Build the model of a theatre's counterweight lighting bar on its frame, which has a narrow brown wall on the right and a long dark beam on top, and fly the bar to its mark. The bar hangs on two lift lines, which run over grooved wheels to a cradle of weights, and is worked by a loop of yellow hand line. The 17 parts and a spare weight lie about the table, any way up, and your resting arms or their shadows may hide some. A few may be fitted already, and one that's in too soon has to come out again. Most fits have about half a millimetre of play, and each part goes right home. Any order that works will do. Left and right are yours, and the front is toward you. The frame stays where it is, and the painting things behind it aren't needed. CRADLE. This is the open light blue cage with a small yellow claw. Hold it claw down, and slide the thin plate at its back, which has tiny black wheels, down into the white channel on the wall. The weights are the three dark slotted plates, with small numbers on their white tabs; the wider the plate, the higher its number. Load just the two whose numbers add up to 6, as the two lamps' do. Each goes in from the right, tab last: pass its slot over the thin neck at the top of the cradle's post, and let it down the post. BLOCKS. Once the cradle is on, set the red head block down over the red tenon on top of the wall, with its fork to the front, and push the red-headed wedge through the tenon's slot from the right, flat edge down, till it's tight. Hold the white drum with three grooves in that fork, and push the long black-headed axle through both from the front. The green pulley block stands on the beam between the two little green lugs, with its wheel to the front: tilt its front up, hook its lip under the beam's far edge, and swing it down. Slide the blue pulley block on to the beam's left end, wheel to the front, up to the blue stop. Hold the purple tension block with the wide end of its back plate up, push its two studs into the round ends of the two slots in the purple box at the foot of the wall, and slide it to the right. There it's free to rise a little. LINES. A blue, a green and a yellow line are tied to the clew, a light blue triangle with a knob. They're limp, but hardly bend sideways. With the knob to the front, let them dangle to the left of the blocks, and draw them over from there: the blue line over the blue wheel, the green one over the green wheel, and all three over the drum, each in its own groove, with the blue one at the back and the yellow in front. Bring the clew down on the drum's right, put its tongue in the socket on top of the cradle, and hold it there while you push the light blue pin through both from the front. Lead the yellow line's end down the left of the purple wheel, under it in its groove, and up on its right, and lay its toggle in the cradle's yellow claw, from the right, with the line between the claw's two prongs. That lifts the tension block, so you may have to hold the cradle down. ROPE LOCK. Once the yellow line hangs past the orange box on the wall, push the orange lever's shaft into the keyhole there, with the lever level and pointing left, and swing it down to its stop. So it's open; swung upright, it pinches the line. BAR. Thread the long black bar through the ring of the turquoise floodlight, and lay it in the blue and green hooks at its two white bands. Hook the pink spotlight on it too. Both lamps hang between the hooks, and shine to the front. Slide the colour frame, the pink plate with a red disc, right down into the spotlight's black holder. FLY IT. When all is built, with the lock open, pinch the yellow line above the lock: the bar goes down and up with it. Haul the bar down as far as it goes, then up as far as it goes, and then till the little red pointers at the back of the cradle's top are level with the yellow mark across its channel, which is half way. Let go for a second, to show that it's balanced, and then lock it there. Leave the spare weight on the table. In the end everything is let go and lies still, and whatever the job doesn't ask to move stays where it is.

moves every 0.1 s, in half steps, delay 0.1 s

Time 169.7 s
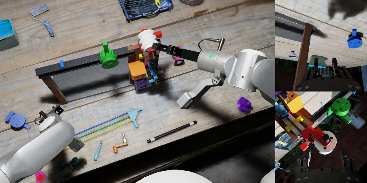C567 R521661355433551554431430481066e631660289 L418729326464581546428508431031e403641236

L461530490492490493500e482538490
L463532491492490493500
L450538491488488490500
L439546488486484490500
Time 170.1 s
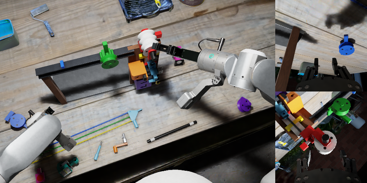C567 R521661355433551554431430481066e631660289 L409736325465586538434506425031e401646235

L463530491492490493500
L464532489492490493500e492528498
L455536489488488490500e492532500
L450540487486486490500
